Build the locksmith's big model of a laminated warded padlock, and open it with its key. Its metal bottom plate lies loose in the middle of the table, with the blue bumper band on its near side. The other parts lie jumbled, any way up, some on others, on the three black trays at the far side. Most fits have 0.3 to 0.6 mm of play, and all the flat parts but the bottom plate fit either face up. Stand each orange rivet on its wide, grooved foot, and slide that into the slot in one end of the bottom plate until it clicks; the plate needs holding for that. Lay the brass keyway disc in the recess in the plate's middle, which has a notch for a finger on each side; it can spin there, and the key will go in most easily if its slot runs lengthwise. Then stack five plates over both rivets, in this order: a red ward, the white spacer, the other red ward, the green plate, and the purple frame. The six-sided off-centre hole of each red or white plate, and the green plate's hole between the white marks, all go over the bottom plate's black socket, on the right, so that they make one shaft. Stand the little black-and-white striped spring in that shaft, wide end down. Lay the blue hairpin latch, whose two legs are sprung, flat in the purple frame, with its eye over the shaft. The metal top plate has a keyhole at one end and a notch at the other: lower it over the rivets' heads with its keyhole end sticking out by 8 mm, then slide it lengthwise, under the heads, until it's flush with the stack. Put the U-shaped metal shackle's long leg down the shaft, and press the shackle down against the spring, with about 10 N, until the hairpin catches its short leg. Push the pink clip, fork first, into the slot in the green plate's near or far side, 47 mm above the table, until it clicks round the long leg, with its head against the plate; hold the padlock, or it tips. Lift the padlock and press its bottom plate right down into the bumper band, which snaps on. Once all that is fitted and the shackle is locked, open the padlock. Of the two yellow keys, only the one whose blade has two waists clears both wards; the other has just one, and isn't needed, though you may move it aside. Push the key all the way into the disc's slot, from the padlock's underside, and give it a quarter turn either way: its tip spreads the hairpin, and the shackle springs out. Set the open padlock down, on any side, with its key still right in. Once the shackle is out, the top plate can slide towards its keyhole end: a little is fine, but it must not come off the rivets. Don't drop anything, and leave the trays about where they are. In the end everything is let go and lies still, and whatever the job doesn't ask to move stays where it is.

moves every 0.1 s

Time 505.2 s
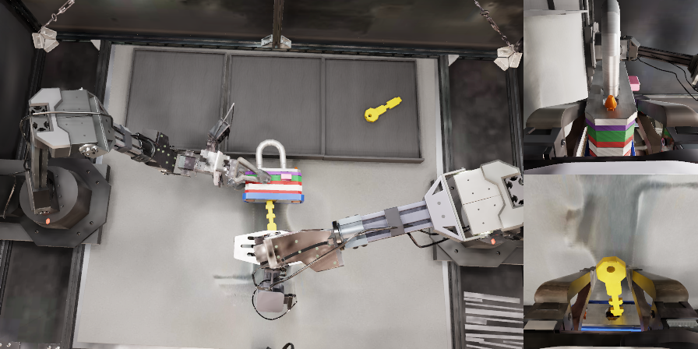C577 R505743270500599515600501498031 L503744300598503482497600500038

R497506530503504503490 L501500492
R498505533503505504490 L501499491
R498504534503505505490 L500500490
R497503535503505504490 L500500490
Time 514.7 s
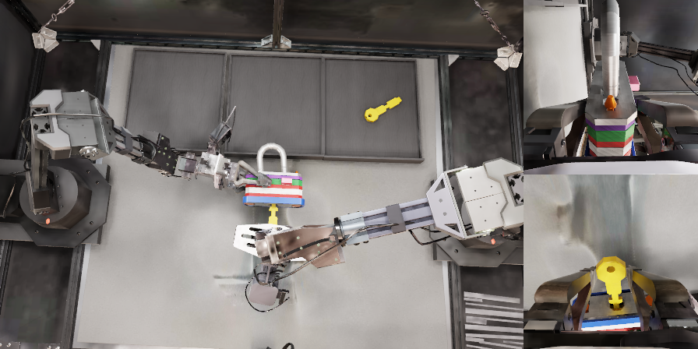C577 R504743273499598519599504484031 L503744298598502480498600500038

R500502502
R500502500
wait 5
R501502502500500497490
R501502504500500496490
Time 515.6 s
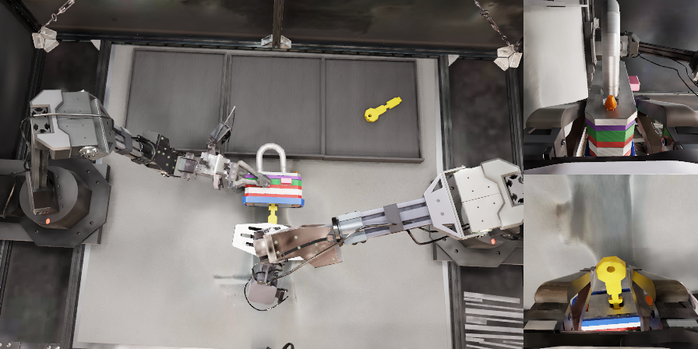C577 R504743274500598519599503485031 L503744298598503480497600500038

R500501507
R499502509500501500490
R499502512500501503490
R499501513500501505490
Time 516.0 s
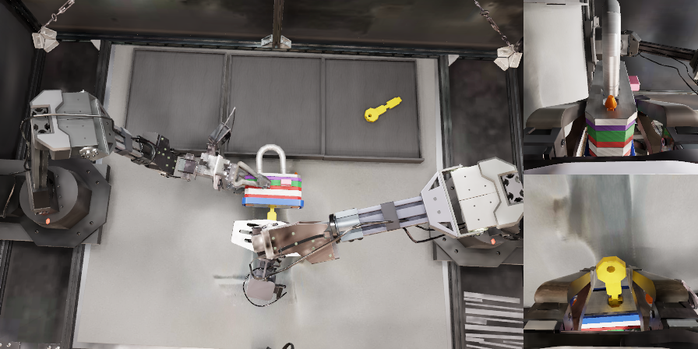C577 R504745276500598519599503485031 L503744297598503480497600500038

R501499508500500505490
R501495506499500506490 L501499502
R500494507499500507490 L501498503
R501495508500501506490 L501498502
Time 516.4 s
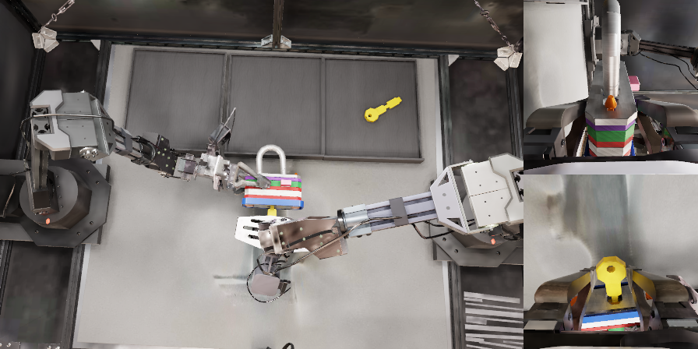C577 R504745277494598519599509486031 L503744297598503479497600500038

R501496511500501504490 L501499503
R502496512500501503490 L501498501
R502496512500501503490 L501499501
R501496514500502499490
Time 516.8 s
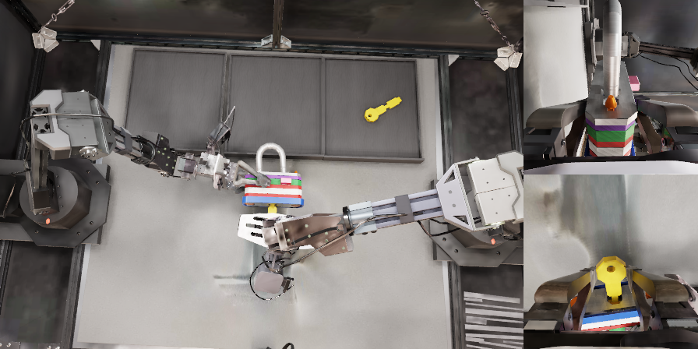C577 R504745279491598519598511487031 L503744298598502481497600499038

R501497516501502494490
R500497515501502495490
R500498514501502497490 L500501497
R500499509
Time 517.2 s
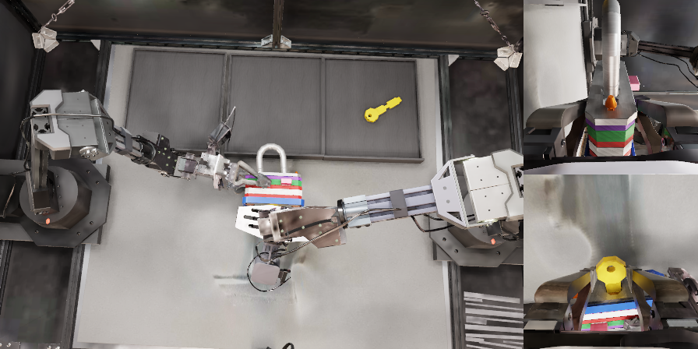C577 R504744282496598519599507485031 L503744298598502480498600500038

R499499504
R500499504
R499499504
R499499504
R499499504
R499498504
R500498504
R499498503
R499498503
R499499503
R500499503
R499500503
R500499503
R500500502
R499499501
hold
R500499503
hold
hold
hold
R500499502
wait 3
R499499502
R499500500500501508490
R499499499500501516490
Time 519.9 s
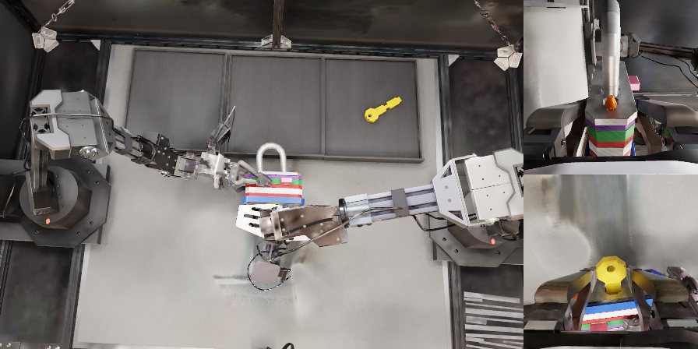C577 R504744283492598519598511484031 L503744298598503481497600500038

R500498498500500521490
R501498498500499522490 L500499498
R501498498500499523490 L500499498
R501498498501499523490 L500498498
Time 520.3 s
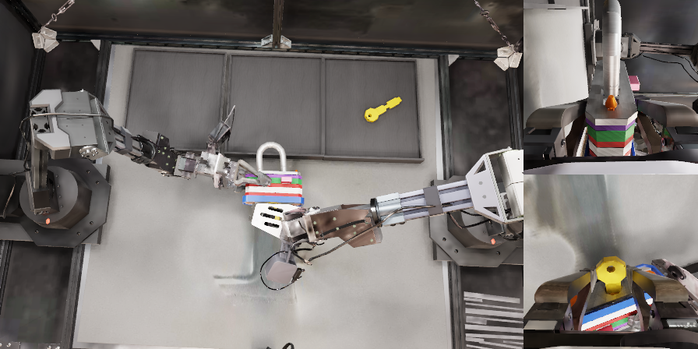C577 R504744283467592521592537484031 L503744298598503481497600500038

R501499498501499522490 L500499497
R502499498500499522490 L500499497
R501498498500499522490 L500500498
R501498497500499522490 L500498497
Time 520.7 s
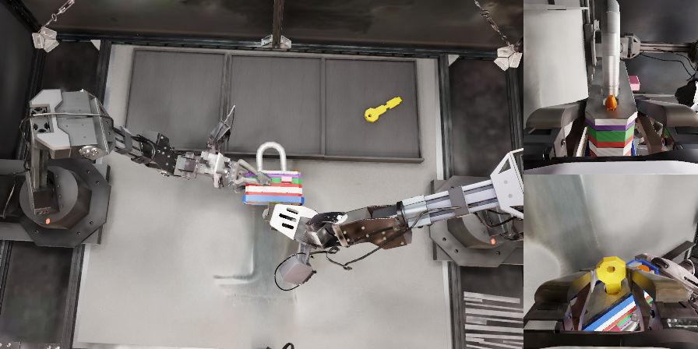C577 R503744283443579523578561483031 L503744299598503481497600499038

R502499498500498521490 L500500497
R502500498501498521490 L500500497
R502500498502498521490 L500499497
R503500497502498521490 L500499496
